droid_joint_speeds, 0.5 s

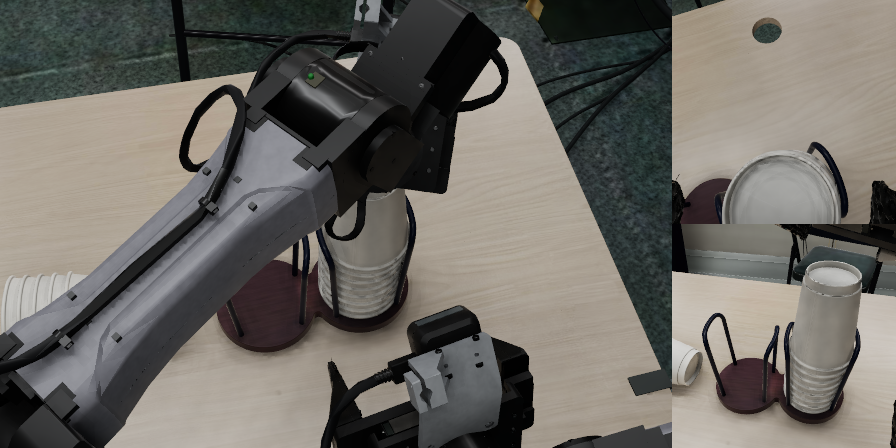R joints 91 82 65 -44 72 59, 156 -13 255, 95 16 -28, 17 -99 1, 94. L joints -53 114 120 -62 -26 -26, 357 -37 257, 65 -14 -75, -31 -95 -8, 77. Camera -94 82 819, 55 -11 -83, -19 -98 0

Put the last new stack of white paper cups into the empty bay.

[0.00, 0.00, 0.00, 0.00, 0.00, 0.00, 0.00, 0.44, -0.11, 0.07, -0.24, 0.12, 1.11, 0.00]
